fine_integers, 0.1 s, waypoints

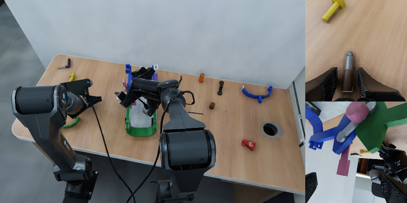R 312 70 164, 43 72 -55, -90 40 -18, 90. L 306 274 15, 57 32 -76, 45 -89 -3, 30. Camera -178 -117 807, 56 11 -82, 20 -98 1
31236,7001,16354,-12788,17766,4735,9020,30615,27433,1480,-27041,-6313,-9887,2955

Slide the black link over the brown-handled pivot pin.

31227,7040,16359,-12723,17789,4683,9068,30884,27543,1762,-27052,-6273,-10053,3024
